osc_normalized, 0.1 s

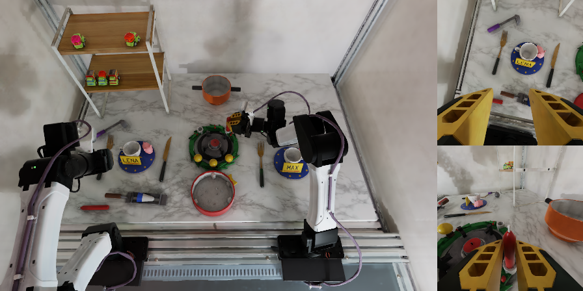R 446 -64 77, 27 94 -19, 96 -28 -2, 15. L 221 343 197, 53 10 -84, 18 -98 -1, 49. Camera -109 -6 850, 50 -1 -86, -1 -100 1

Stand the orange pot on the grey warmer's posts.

[0.002, 0.001, 0.003, 0.000, 0.000, 0.000, 0.80, 0.000, 0.000, 0.000, 0.000, 0.000, 0.000, -0.07]
